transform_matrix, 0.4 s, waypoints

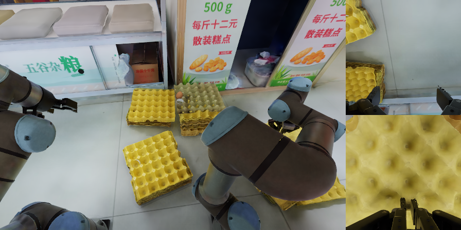R 370 -618 212, -5 -18 -98, 40 90 -18, 11. L 379 360 428, 47 -1 -88, 0 100 -1, 87. Camera -110 -49 920, 67 -3 -74, -5 -100 0
right matrix: -0.914 0.401 -0.055 0.370 0.404 0.898 -0.175 -0.618 -0.021 -0.182 -0.983 0.212; gripper: 0.011
left matrix: -0.883 0.001 0.470 0.379 -0.005 1.000 -0.011 0.360 -0.470 -0.012 -0.883 0.428; gripper: 0.087

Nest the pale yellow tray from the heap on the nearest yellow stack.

right matrix: -0.936 0.351 -0.032 0.362 0.351 0.924 -0.148 -0.527 -0.022 -0.150 -0.988 0.282; gripper: 0.000
